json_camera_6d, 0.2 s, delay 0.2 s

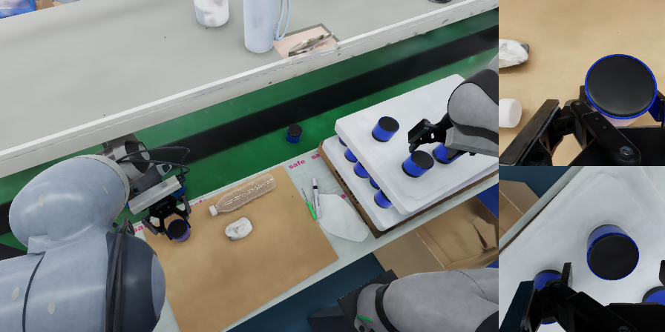R 460 -30 684, 0 50 87, -97 -21 12, 88. L -211 197 806, 41 84 35, -82 51 -26, 59. Camera 852, 0 -50 -87
{"right": {"position": [0.460, -0.030, 0.684], "rotation": [-0.244, 0.839, -0.486, -0.970, -0.212, 0.120], "gripper": 0.088}, "left": {"position": [-0.211, 0.197, 0.806], "rotation": [0.394, 0.185, -0.900, -0.822, 0.510, -0.255], "gripper": 0.059}}

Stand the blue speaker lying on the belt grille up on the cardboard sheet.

{"right": {"position": [0.461, -0.030, 0.684], "rotation": [-0.245, 0.838, -0.487, -0.969, -0.213, 0.122], "gripper": 0.088}, "left": {"position": [-0.220, 0.189, 0.812], "rotation": [0.401, 0.147, -0.904, -0.823, 0.491, -0.285], "gripper": 0.019}}
